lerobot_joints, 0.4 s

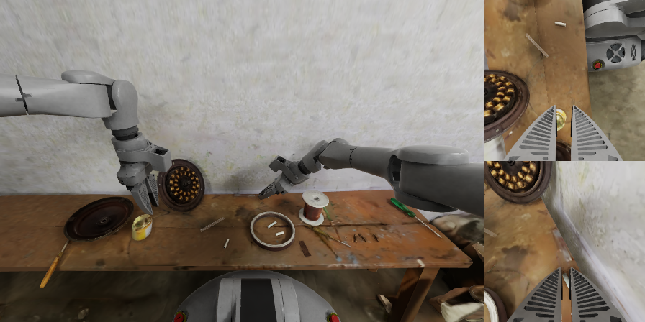R joints 1 -23 -93 -39 49 -14 48, 549 -41 18, 26 59 -76, 92 -39 0, 13. L joints -49 69 125 -113 -13 34 -78, 322 323 169, 0 0 -100, -99 10 0, 27. Base. Camera -126 27 595, 86 2 -51, 1 -100 -2
{"right_j1.pos": 1.4, "right_j2.pos": -23.2, "right_j3.pos": -92.6, "right_j4.pos": -39.0, "right_j5.pos": 49.4, "right_j6.pos": -14.1, "right_j7.pos": 48.1, "right_grip.pos": 11, "left_j1.pos": -49.2, "left_j2.pos": 69.0, "left_j3.pos": 124.7, "left_j4.pos": -112.8, "left_j5.pos": -13.3, "left_j6.pos": 33.5, "left_j7.pos": -77.6, "left_grip.pos": 23, "forward.pos": 0.0, "left.pos": 0.0, "turn_left.pos": 0.0}

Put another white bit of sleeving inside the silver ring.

{"right_j1.pos": 2.5, "right_j2.pos": -22.6, "right_j3.pos": -95.3, "right_j4.pos": -37.9, "right_j5.pos": 51.9, "right_j6.pos": -13.5, "right_j7.pos": 48.7, "right_grip.pos": 4, "left_j1.pos": -49.2, "left_j2.pos": 69.0, "left_j3.pos": 124.7, "left_j4.pos": -112.8, "left_j5.pos": -13.3, "left_j6.pos": 33.5, "left_j7.pos": -77.6, "left_grip.pos": 24, "forward.pos": 0.0, "left.pos": 0.0, "turn_left.pos": 0.0}
